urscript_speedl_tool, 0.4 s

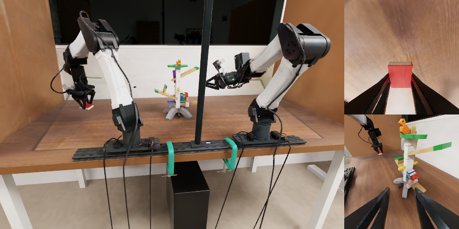R 171 175 893, -89 25 37, 38 -1 92, 50. L -428 280 868, -2 99 17, 31 -16 94, 39. Camera 378, 0 36 93, 100 0 0

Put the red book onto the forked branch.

speedl(in_tool([0.000, 0.000, 0.000, 0.00, 0.00, 0.00]), a=5) # right
rq_move(126) # right
speedl(in_tool([-0.060, 0.062, -0.060, -0.38, 0.05, 0.55]), a=5) # left
rq_move(184) # left
